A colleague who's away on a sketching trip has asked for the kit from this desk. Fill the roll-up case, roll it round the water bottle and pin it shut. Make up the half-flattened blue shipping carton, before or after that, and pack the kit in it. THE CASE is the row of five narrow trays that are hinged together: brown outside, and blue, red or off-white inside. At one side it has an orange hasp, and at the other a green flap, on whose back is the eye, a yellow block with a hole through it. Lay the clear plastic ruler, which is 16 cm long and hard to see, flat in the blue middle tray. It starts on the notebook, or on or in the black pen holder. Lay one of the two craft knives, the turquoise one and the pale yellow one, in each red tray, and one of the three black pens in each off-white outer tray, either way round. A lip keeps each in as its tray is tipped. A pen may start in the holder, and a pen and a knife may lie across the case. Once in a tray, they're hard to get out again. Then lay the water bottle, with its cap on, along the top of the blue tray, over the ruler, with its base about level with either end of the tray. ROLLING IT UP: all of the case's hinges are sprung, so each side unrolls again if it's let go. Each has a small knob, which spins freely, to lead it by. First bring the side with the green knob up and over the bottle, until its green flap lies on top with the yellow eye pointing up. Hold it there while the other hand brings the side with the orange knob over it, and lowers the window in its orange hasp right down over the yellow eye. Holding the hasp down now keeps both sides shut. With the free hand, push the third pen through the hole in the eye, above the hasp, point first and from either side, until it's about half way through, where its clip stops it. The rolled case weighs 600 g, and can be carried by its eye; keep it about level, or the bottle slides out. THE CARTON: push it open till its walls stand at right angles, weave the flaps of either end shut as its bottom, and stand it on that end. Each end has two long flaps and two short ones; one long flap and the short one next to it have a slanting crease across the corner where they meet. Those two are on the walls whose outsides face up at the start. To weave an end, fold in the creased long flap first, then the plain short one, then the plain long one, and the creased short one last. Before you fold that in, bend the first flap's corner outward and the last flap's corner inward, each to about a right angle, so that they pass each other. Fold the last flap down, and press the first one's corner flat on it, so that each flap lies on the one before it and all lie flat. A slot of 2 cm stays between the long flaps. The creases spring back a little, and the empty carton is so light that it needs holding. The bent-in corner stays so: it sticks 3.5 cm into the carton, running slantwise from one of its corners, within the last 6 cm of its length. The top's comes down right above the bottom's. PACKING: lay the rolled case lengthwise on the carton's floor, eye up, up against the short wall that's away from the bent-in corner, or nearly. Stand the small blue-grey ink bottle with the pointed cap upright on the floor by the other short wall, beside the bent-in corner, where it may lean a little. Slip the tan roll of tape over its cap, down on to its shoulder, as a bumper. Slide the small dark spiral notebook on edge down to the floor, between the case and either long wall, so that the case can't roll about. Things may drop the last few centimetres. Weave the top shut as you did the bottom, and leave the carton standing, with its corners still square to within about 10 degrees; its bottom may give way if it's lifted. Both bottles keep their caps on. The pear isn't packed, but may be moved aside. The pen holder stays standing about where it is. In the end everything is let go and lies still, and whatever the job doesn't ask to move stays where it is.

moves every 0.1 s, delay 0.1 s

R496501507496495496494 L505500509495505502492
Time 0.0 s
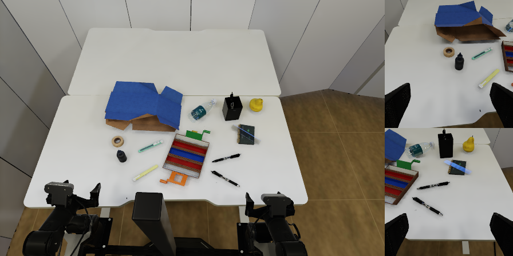C557 R563697310497555583600501503100 L412692317504552585600504493100

R491502514491490492494 L511500519491510504492
R488503520488485489489 L516501526488515506489
R486501524489483489492 L520498530489517505492
R485502526490482490489 L522501532489517505489
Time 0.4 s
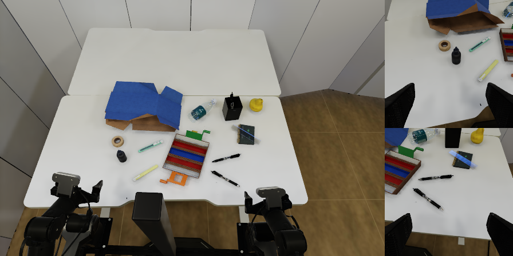C557 R561699314493565575599495514089 L414694322509563577598508483087

R486504527490482490492 L523503532489517505493
R486507528490482490490 L525507532490517505490
R488509529490482490493 L526510532490516505493
R486513529490480492488 L526515532490514505488
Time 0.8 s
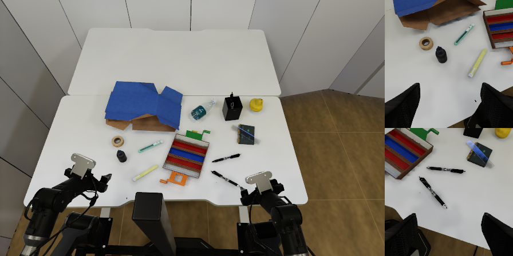C557 R557703321487577562593488534076 L422697331519575563591510460074

R484516528490481493491 L526518531490514505491
R490511520494487495500 L520512521494511502500
R490513519494488496491 L521514519494511502493
R489517521493486495491 L524518519492512503493
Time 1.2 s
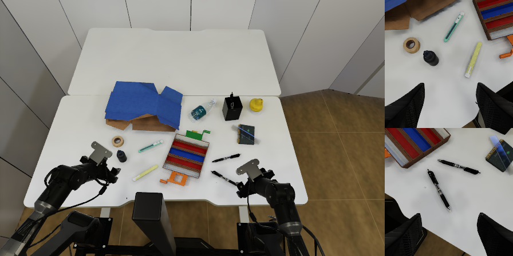C557 R553708328482585549584487553064 L429704338522583551584511447062

R490515518494488496495 L521516517494510502500
R490517518494487496493 L522519516494510502492
R489521518493487496493 L524524516493511502492
R490520517494488497500 L522521514494510502500
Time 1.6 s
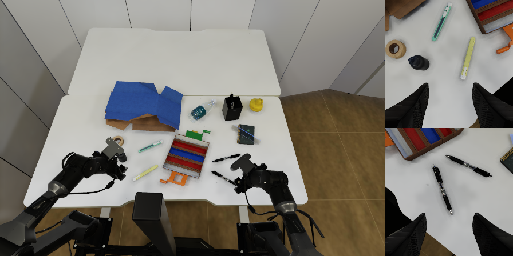C557 R550714333480591537575490565054 L435711342523589539576509436052

R490523516494488497490 L522525512493511502491
R490526514493487498490 L522527510493511503491
R490526513493487498495 L522527510493511502495
R493517510496491499500 L516517508496507501500
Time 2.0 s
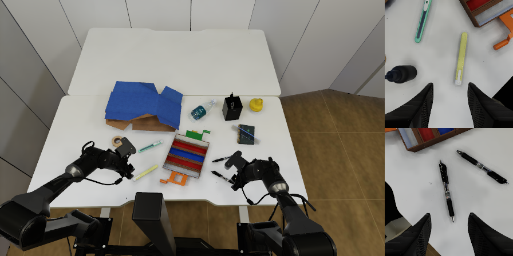C557 R547723336479595525565495576043 L441722345522594527567505426041

R495514508497493499493 L514514506497505501494
R495514507497494499493 L513514504497505501494
R495515507497494499500 L513515504497505501500
R496513507498494499500 L511513504498504500500
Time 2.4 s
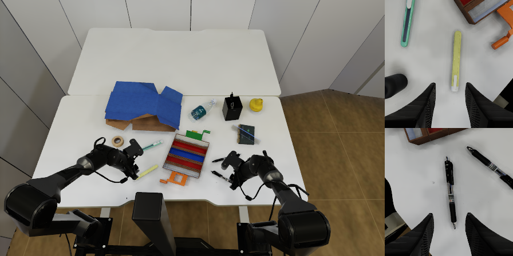C557 R546729338478596517558499581037 L445728345521596520562503422035

R496510506498495499500 L510510504499503500500
R497508506499496500500 L509508504499503500500
R497508505499497500500 L509507503
R497508505499497500500 L508507503499502500500
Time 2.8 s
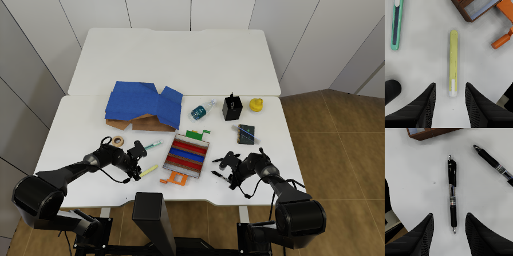C557 R545733338478597513554501584037 L447732346520597517559502419035

R497508505499497500500 L508507503499502499500
R497507505499497500500 L507506503499502499500
R498504504 L506503503
R498502504 L505500503
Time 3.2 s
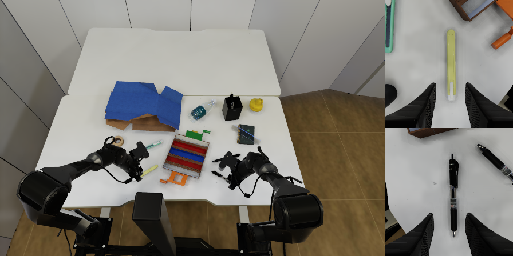C557 R545735339478597510552503586037 L448734345520597514557501418035

R499501504 L505499503
R499501504 L505499503
R499500503 L505499503
R499500503 L504499503
R499500503 L504500503
R499501503 L504500503
R499500503 L504500503
R499501503 L504499503
R499501503 L504499503
R499501502 L503499502
R499500502 L503500501
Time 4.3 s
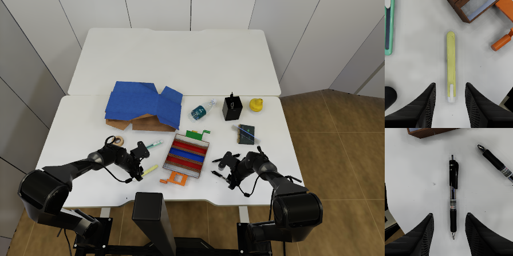C557 R544735339478597510551503586037 L448734346520597514557500418035

R499500502 L503500501
R499500502 L503500501
R499500502 L502500501
R499500502 L502500501
L502500501
L502500501
L502499501
hold
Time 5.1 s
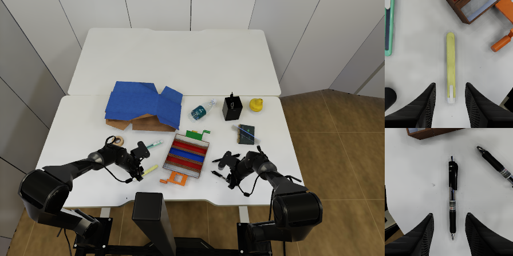C557 R544735339478597510551503586037 L449734346520597514557500418035

hold
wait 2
R499513504
R498525507500499500500
R496534507
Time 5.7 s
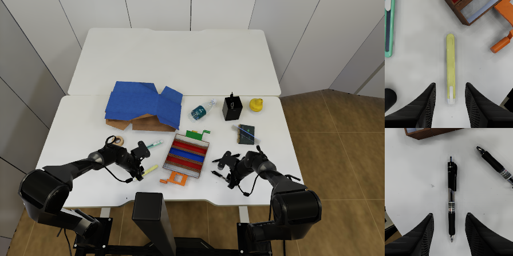C557 R544737341478597511551502586037 L449734346521597515557500418035

R495538503
R496532499
R497524498
R499515498
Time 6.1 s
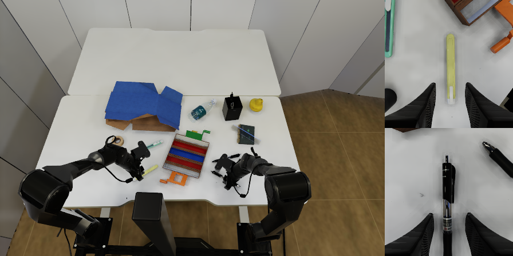C557 R542748343477597511550502586037 L449734346521597515557500418035

R500510497
R501510493497500499500
R502510493497500498500
R503510493497500498500
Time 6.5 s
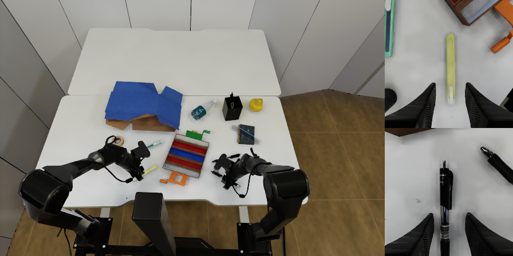C557 R541748344476596513550501587037 L449734346521597515557500418035

R503510493497500498500
R502509492497500498464
R503510492497500498464
R505510494497501498479
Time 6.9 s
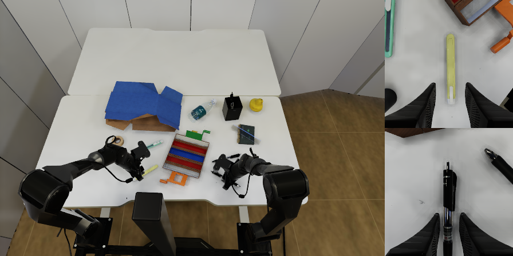C557 R540748343475596512549502587016 L449734346521597515557500418035

R500500500500500500500
R500500500
R501502499
R501502499499500500514
R499487503499500500491
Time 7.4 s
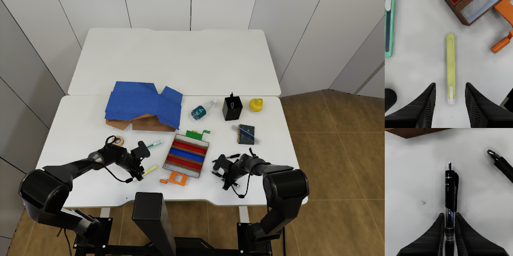C557 R540748343475596511549502587012 L449734346521597515557500418035

R498473506500500500488
R497464506499500500491
R491471514499498499491
R485480523498496499491
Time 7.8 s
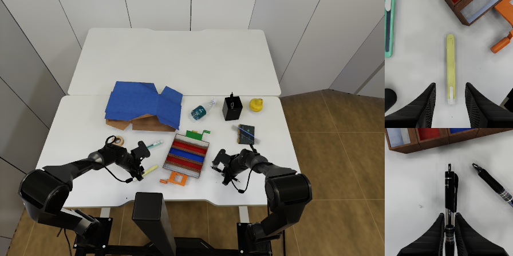C557 R539741347475596513549501587010 L449734346521597515557500418035

R481487529499495500491
R488494518498497500491
R487497517497497499491
R483497521497496499491
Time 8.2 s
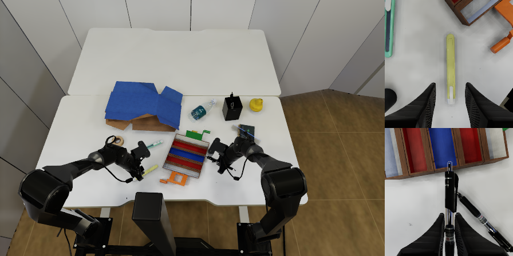C557 R533737357473596513545501589010 L449734346521597515557500418035

R478496528497496499491
R486497518498497499491
R485498517498497498491
R481499519498496498491
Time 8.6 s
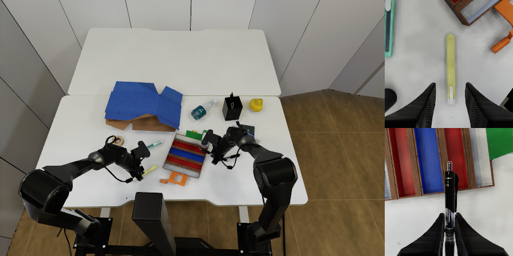C557 R527736366473596511542501591010 L449734346521597515557500418035

R476498526498496498491
R485498517498497498491
R484500516498497498491
R480501518498497498491
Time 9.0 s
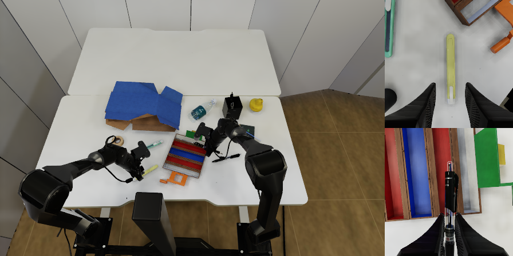C557 R520736375473596509537501593010 L449734346521597515557500418035

R476501521498497498491
R482501514498497498491
R486502510498498497491
R488502508498498497491
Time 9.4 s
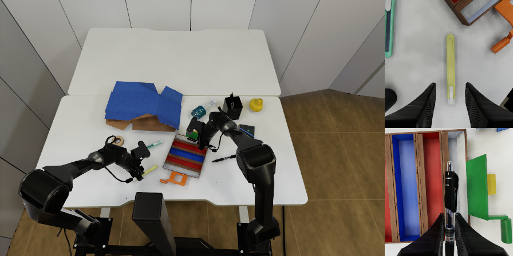C557 R512736382473596508534502594010 L449734346521597515557500418035

R488502508499498497491
R490501506499499497491
R493501505
R495501504499499498491
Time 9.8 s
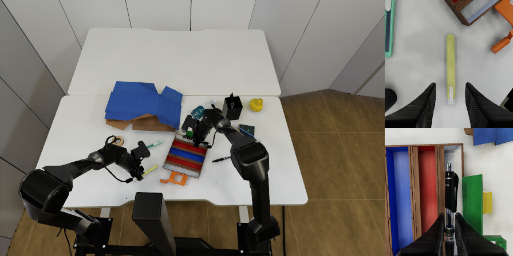C557 R507738386474596507532502595010 L449734346521597515557500418035

R497500503
R497500502
R497500502
R497500502
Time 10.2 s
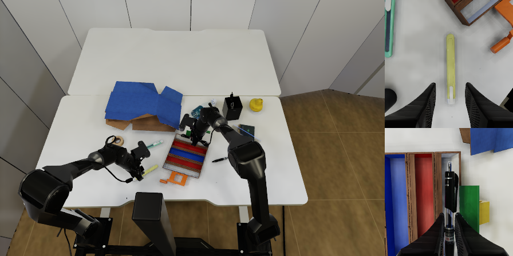C557 R505738388474596507531501595010 L449734346521597515557500418035

hold
R501499499
R503498498
R503498498
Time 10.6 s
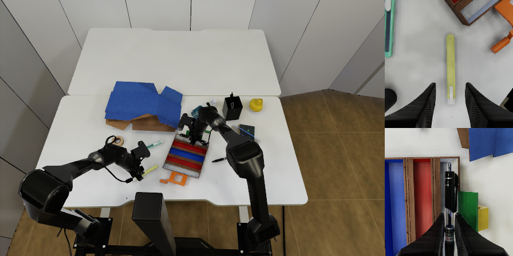C557 R503739389474596507531502595010 L449734346521597515557500418035

R504498498
R504498498
R504498499
R504498499
R504498498
R504499498
R504499498
R504499498
R504499498
R504499498
R503499498
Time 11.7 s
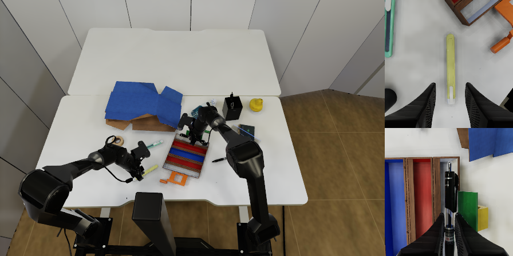C557 R503739389475597506531502595010 L449734346521597515557500418035

R502499499
R501498499
hold
hold
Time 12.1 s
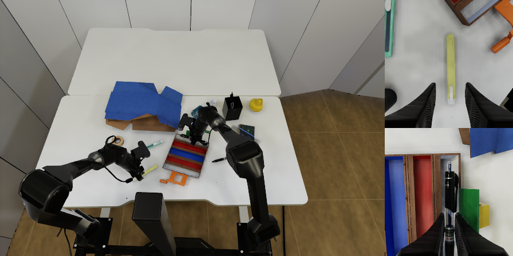C557 R504739388476597506531502595010 L449734346521597515557500418035

hold
R500498500
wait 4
R497507502501499500491 L504512502
R494515503 L508523503500499500500
R495515503 L509531505
R497515503 L507535504
R498510503 L505530503
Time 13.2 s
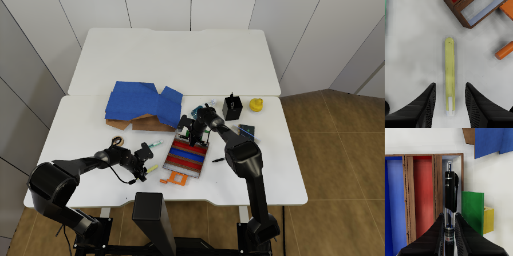C557 R503741388476597505531503595010 L452741347521597514557500418035

R499506503 L503524502
R499505502501499500514 L501516501
R499505502501499500513 L500511499
R499505502501499500509 L499507498
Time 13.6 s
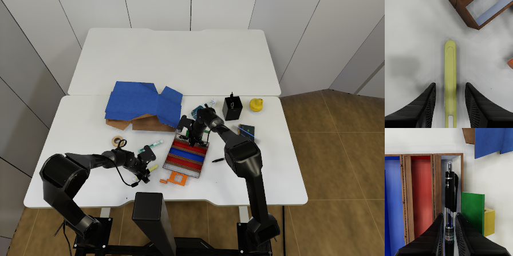C557 R503742388476597505531502595017 L453747348521597515558500418035

R499505502 L498505498
R504491502 L498504497
R510477502501501501500 L498504497
R512468501 L498504497
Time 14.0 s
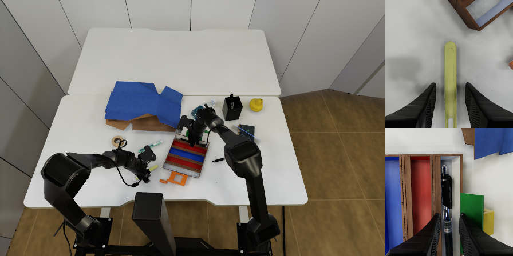C557 R503741389476597506530502595022 L453748349521596515557500418035

R523464503501503502506 L497504497499500501465
R532465505501504503506 L497504497499500501465
R537470506501505503500 L497504497499500501480
R540476504501506503500 L497504496499500501486
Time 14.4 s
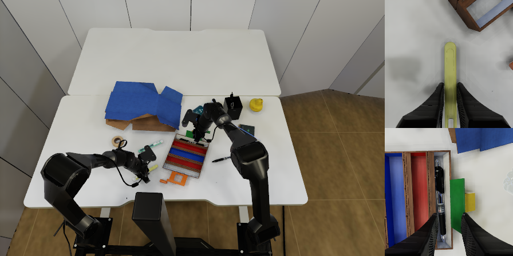C557 R510731390475596509533500595027 L453748349522596515558500418014

R541480503501506504500 L497504496499500501486
R540483502501506504500 L498504496499500501486
R541486503501506505508 L499490498499501501490
R541489504501506505508 L501476499
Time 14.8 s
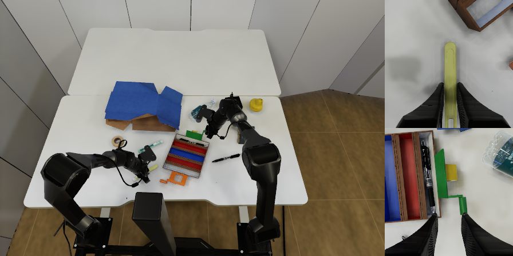C557 R524726391473596512539499592029 L453748349522596515558500418014

R541491504501505505500 L502465500500502501490
R541493505502505505505 L510466506502507500490
R542494506502506505505 L516473510503511500490
R541495506503506505500 L520479512504514499490
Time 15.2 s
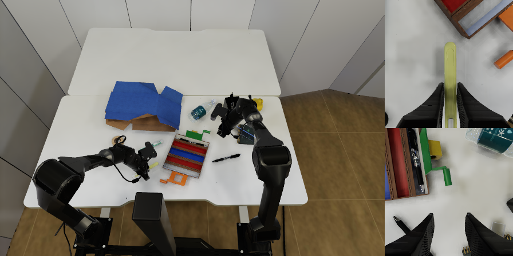C557 R538725392470594514544501590037 L455739349521597514554500416014

R541497507503506505500 L522482512504516500490
R542500507503506505500 L522486511503516500490
R541501507503507505500 L523488510501515500490
R540505507503507505505 L523490509501515501490
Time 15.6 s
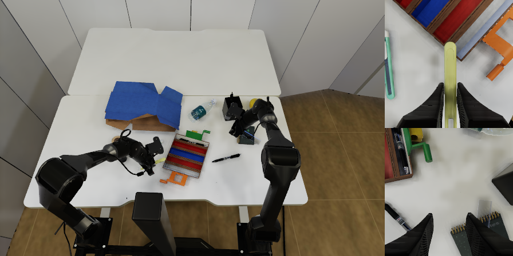C557 R552725393467593518550501587038 L463733353525596514540503408014

R540509507503506505505 L524491508501516501490
R538513506502506505500 L524493507501516501490
R538518506501506505500 L523495507500516501490
R538521506501506504500 L524496506500515501490
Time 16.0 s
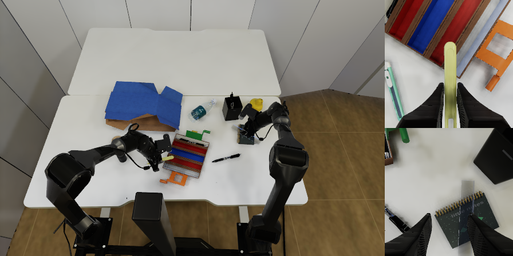C557 R565727395465591523555500583042 L471731356526596511523505403014

R537522506501505504500 L523497505499515501490
R524514505502504503500 L527499504499518501490
R511506504502502503500 L531501504499520501490
R503500504 L532504503498521501490
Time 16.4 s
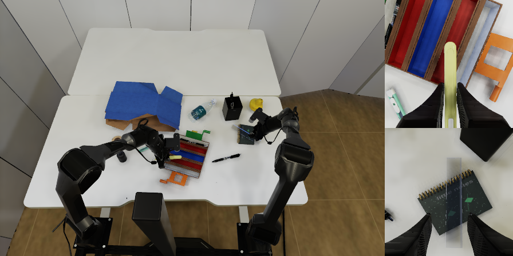C557 R575734395463590525559501581042 L479731359527596506505505400014

R500500502 L528506501498519501490
L523506500498516501490
L513503499499510500490
L511502499499508500490
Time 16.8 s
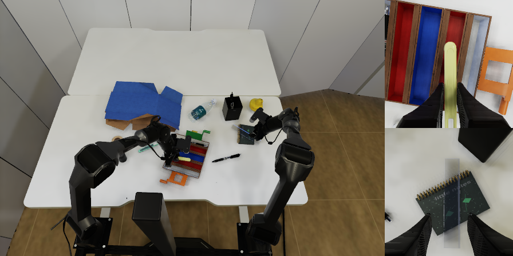C557 R576734396463589526559501581042 L488733359526597499485503401014

L510502499499507500490
L511503499499507500490
L510503499499507501490
L509502499499506500490
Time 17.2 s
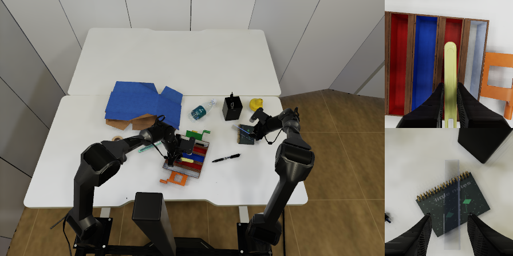C557 R575734396462589526559501581042 L491735359525597496478502402014

L509502499499506500490
L508502499499506500490
L506501498499505500490
L504500498499503500490
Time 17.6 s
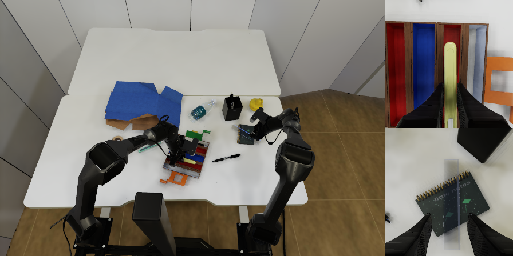C557 R575734396462589527559501580042 L494736359525597494472501404014

L502498498
L502498499
L501498499
L501498499
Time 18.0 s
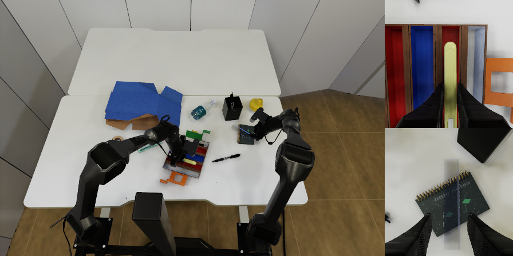C557 R575734396462589527559501580042 L494737359524597493471501404014

L501498499
L501498499
L501498499
L501498499
L501498499
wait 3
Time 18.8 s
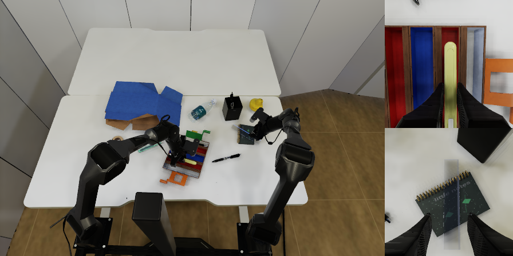C557 R575734396462589527559501580042 L494736359524597493470500405014

hold
R497510505 L500504500500500500507
R494519510500501500500 L501509500
R490527512 L501514500
R487529512 L501518500
R487523510 L501516500
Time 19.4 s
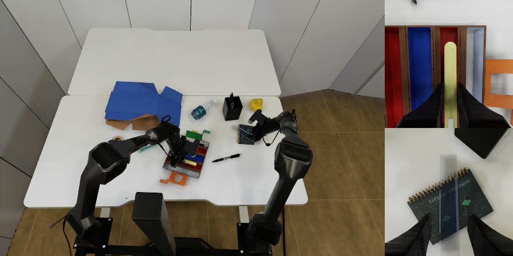C557 R575741398462589527561502579042 L495738359524597492470499405014

R489518508 L500512500
R493511505 L500507500
R494506504 L500505500
R495505502 L499504500501500500514
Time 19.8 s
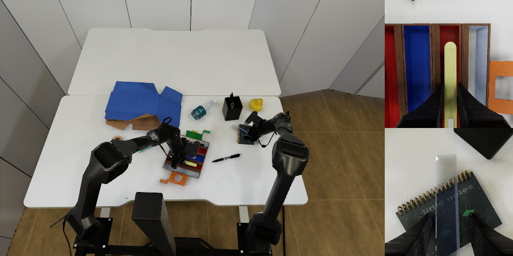C557 R573746400462588527561502579042 L495741359524597492470499405014

R496504501 L499504500501500500512
R496504501 L499504500500500500506
R496504501 L499504500
R496504501 L499504500
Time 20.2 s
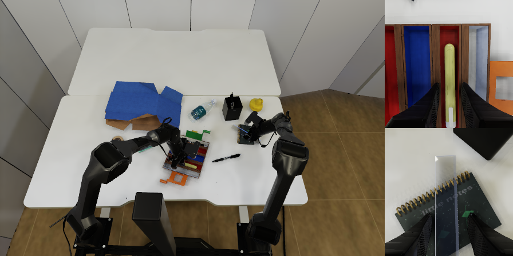C557 R573746401462588528561501579042 L495741359524597492469500405026

R496505501 L499504500
R496504501500499500495 L498503500
R496504500500499500495 L499503500
R496504500500499500493 L499503500
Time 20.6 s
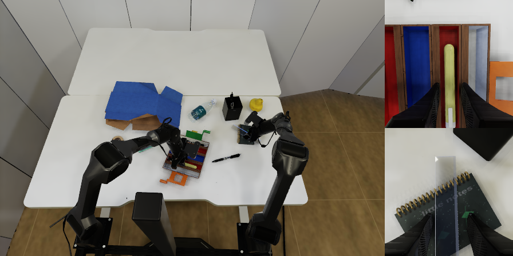C557 R572746401462588528561501579040 L495741358524597492469500405026

R497504500500500499493 L499503500
R498504500499500499493 L499503500
R499504500499500499493 L498503500
R499504500499500499493 L499503500
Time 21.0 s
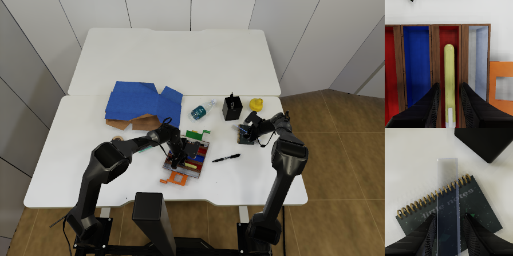C557 R572746401462588528560501580031 L495741358524597492469500405026

R500504500500500499493 L499503500
R500504500500500499493 L499503500
R500504500500500499495 L499502500
R500504499499500499495 L499502500
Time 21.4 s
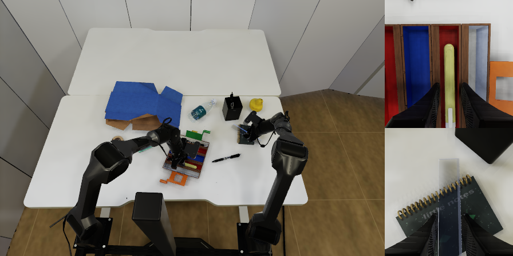C557 R571746401462588528560501580027 L495741358524597492469500405026

R500505499499500499507 L493489502500497500500
R500504500 L487475504501494499500
R500504500 L488475504501494499500
R500504500 L476483509500489497500
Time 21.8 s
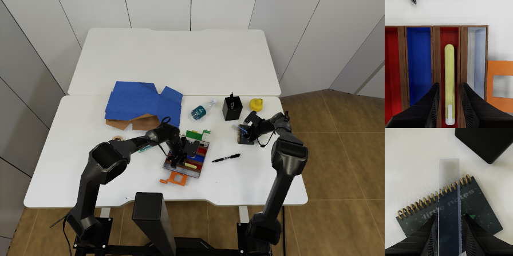C557 R571746401462588528560501580027 L495738359526596493471501404026

R500504500 L465494513500484496500
R500504499 L471499511499486497500
R500504499 L471499515501485496505
R500504499 L468497516502483495505
